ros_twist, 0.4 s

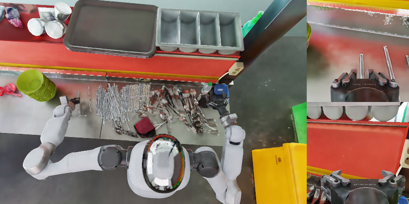R 425 -339 280, 93 26 -25, 28 -96 3, 102. L 417 644 32, 60 13 -79, 21 -98 0, 26. Camera 15 37 1315, 30 1 -95, 5 -100 1

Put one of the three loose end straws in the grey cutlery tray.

right_twist: {linear: {x: 0.000, y: 0.000, z: 0.000}, angular: {x: 0.00, y: 0.00, z: 0.00}}
right_gripper: {position: 0.102}
left_twist: {linear: {x: 0.008, y: 0.001, z: -0.019}, angular: {x: 0.00, y: 0.00, z: 0.00}}
left_gripper: {position: 0.025}
